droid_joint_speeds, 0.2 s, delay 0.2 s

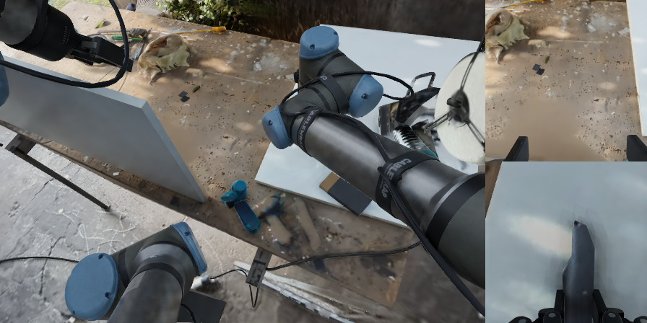R joints -38 -131 -76 -64 92 31, 553 106 37, 0 0 -100, 34 -94 0, 27. L joints -45 -53 -111 -85 73 40, 368 449 408, 47 2 -88, 2 -100 -2, 87. Camera 79 0 753, 40 32 -86, 36 -92 -18

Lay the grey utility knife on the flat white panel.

[0.00, 0.00, 0.00, 0.00, -0.01, 0.00, 0.25, 0.00, 0.00, 0.00, 0.00, 0.00, 0.00, 0.01]
